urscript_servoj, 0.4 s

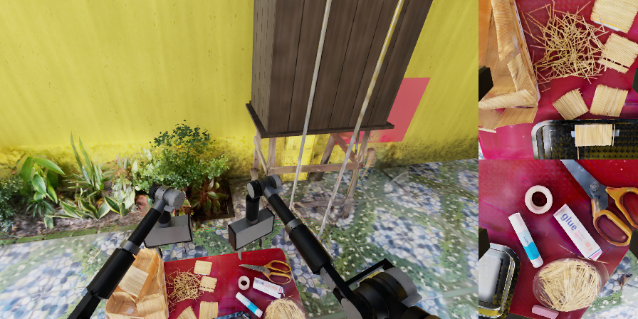R joints 151 -109 -106 -34 5 96 -5, 644 -40 194, 1 0 -100, 50 -87 1, 82. L joints -118 -103 113 -78 0 108 -36, 634 237 193, 1 0 -100, 18 -98 0, 82. Torso joints 479. Base. Head 0 34. Camera 138 0 925, 83 0 -55, 0 -100 0
servoj([2.6362, -1.8952, -1.8562, -0.5867, 0.0931, 1.6673, -0.0956]) # right
rq_move(0) # right
servoj([-2.0577, -1.7950, 1.9719, -1.3550, 0.0014, 1.8815, -0.6356]) # left
rq_move(0) # left
set_torso([0.479])
set_base([0.000, 0.000, 0.0000])
set_head([-0.0001, 0.5878])

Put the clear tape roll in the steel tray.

set_base([0.019, 0.000, -0.0038])
